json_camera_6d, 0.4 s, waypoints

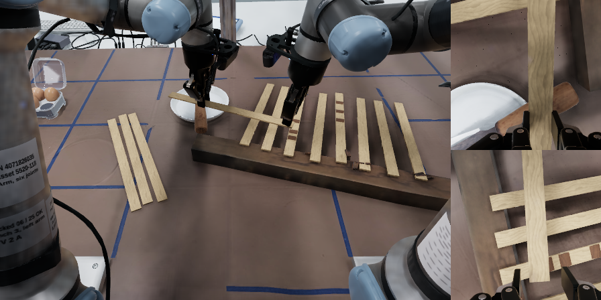R 155 -82 736, -10 65 75, 46 -64 61, 46. L -59 -135 832, 3 70 71, -44 65 -62, 23. Camera 601, -3 -70 -71
{"right": {"position": [0.155, -0.082, 0.736], "rotation": [-0.880, -0.409, 0.241, 0.465, -0.641, 0.611], "gripper": 0.046}, "left": {"position": [-0.059, -0.135, 0.832], "rotation": [0.896, 0.297, -0.331, -0.444, 0.647, -0.620], "gripper": 0.023}}

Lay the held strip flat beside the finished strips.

{"right": {"position": [0.112, -0.099, 0.714], "rotation": [-0.516, -0.662, 0.544, 0.856, -0.367, 0.364], "gripper": 0.036}, "left": {"position": [-0.164, -0.124, 0.831], "rotation": [0.662, 0.523, -0.536, -0.749, 0.489, -0.448], "gripper": 0.000}}
